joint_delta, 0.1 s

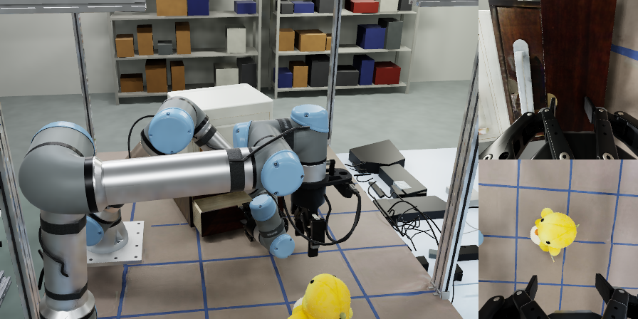R joints 93 -85 83 -90 -91 -2, 535 -220 344, 1 -2 -100, 7 -100 2, 87. L joints -100 -130 -96 -112 152 -72, 478 392 74, -25 95 -18, 5 -17 -98, 49. Camera 256 -1149 988, 12 90 -41, 99 -13 0

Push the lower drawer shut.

R500500500500500500501 L501498498505501501501
